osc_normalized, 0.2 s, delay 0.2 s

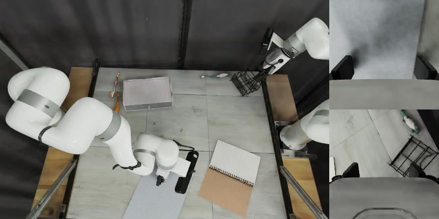R 246 -353 181, -9 41 -91, 87 -41 -27, 89. L -173 52 3, -5 2 -100, 93 -35 -5, 89. Camera -344 56 984, 44 1 -90, 4 -100 1

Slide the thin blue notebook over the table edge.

[0.000, 0.000, 0.000, 0.000, 0.000, 0.000, -1.00, -0.005, 0.002, 0.002, 0.000, 0.000, 0.000, -1.00]
